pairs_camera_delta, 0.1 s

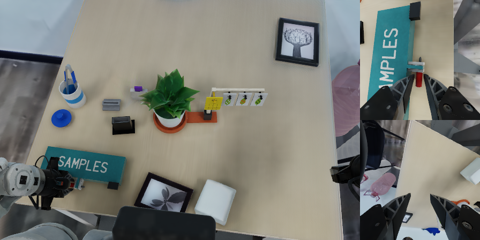R 409 120 799, -8 11 99, -98 19 -10, 43. L -344 201 978, 29 26 92, -9 96 -25, 21. Camera 988, 0 -43 -90

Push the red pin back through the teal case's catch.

R: position x=+0 y=+0 z=+0 grip=-1 | L: position x=-2 y=-2 z=-5 rotation rx=+0.0 ry=-0.1 rz=+0.0
